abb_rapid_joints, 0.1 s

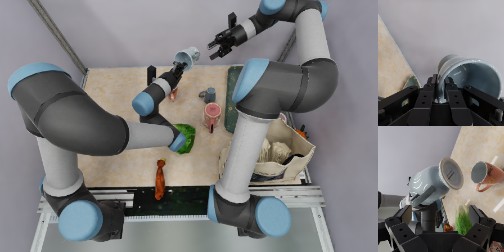R joints -195 -49 55 -36 -41 -77, 638 -144 298, -36 87 -33, 29 -23 -93, 85. L joints -225 -61 121 -227 -77 -89, 599 -27 257, 83 -51 -23, 16 -18 97, 9. Camera -7 -45 909, 44 0 -90, -2 -100 -1
T_ROB_R: MoveAbsJ [-194.8,-49.3,55.2,-35.7,-41.3,-77.4], vmax, fine, tool0;
T_ROB_R: g_MoveTo 84.8;
T_ROB_L: MoveAbsJ [-224.8,-60.7,121.2,-226.8,-77.5,-89.2], vmax, fine, tool0;
T_ROB_L: g_MoveTo 9.4;

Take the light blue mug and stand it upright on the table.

T_ROB_R: MoveAbsJ [-193.9,-50.5,57.0,-43.4,-45.6,-75.8], vmax, fine, tool0;
T_ROB_R: g_MoveTo 74.0;
T_ROB_L: MoveAbsJ [-222.3,-63.4,121.0,-217.0,-80.4,-90.0], vmax, fine, tool0;
T_ROB_L: g_MoveTo 0.0;
